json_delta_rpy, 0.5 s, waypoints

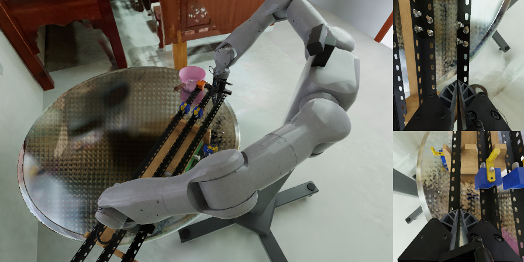R 384 -150 117, 0 38 -93, 100 -1 -1, 2. L 389 529 114, -1 -5 -100, -100 -2 1, 2. Camera 120 640 940, 26 -56 -78, -91 -42 0

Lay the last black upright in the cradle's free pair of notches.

{"right": {"position": {"x": -0.6, "y": -1.0, "z": -9.2}, "rotation": {"roll": -0.1, "pitch": 0.0, "yaw": 0.1}, "grip": 0.00}, "left": {"position": {"x": 0.4, "y": -0.9, "z": -9.2}, "rotation": {"roll": -0.1, "pitch": -0.1, "yaw": 0.1}, "grip": 0.00}}
